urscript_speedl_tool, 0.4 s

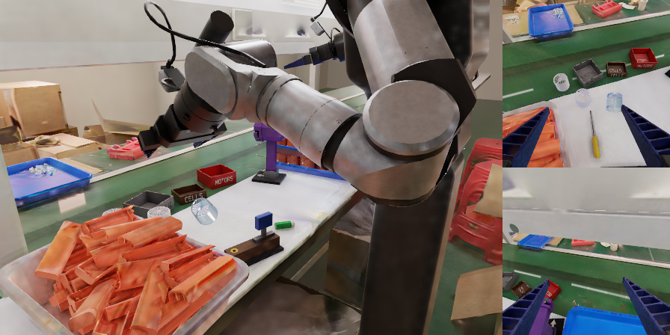R 133 76 1232, -91 27 32, 34 2 94, 103. L -162 204 684, -49 57 66, 80 -2 60, 103. Camera 439, 0 34 94, 100 1 0

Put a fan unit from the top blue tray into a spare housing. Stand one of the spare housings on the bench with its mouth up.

speedl(in_tool([-0.035, -0.010, -0.027, -0.12, -0.30, 0.21]), a=5) # right
rq_move(0) # right
speedl(in_tool([-0.036, 0.051, 0.062, 0.05, -0.22, 0.21]), a=5) # left
rq_move(0) # left
